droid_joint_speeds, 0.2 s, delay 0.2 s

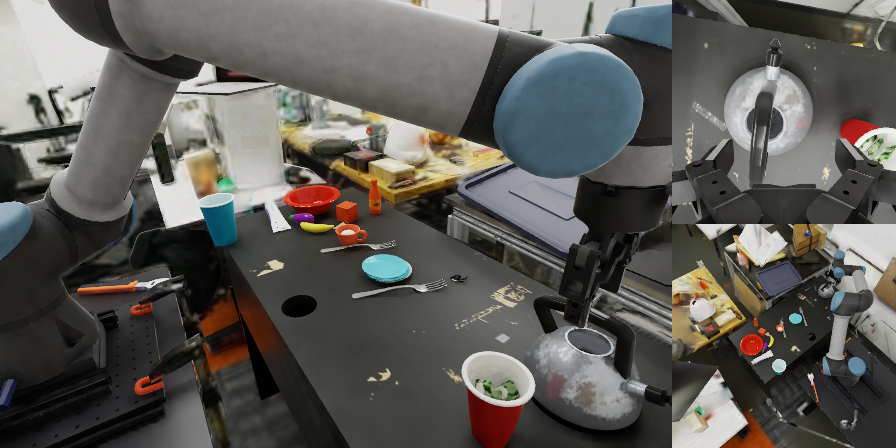R joints -227 -46 64 -108 -90 35, 626 -465 166, 0 0 -100, -99 -14 0, 85. Camera 206 -642 462, 42 80 -43, 87 -49 -9

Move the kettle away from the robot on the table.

[0.00, 0.00, -0.01, 0.00, 0.00, 0.01, 0.00]
